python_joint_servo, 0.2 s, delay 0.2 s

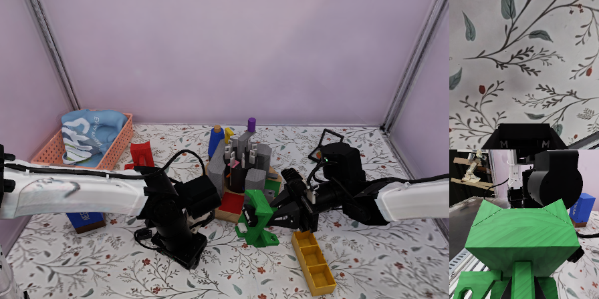R joints 37 94 44 25 -71 -22, 195 -61 185, -31 94 -13, 95 31 -1, 14. L joints -59 102 69 -51 2 -28, 172 104 59, 5 -13 -99, -53 -84 8, 43. Camera -171 12 679, 76 2 -65, 2 -100 0
right.servo_j([0.646, 1.643, 0.768, 0.442, -1.247, -0.376])
right.gripper.move(0.014)
left.servo_j([-1.024, 1.780, 1.206, -0.886, 0.026, -0.491])
left.gripper.move(0.043)

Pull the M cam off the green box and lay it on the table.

right.gripper.move(0.000)
left.servo_j([-1.007, 1.878, 1.189, -0.890, 0.001, -0.535])
left.gripper.move(0.000)
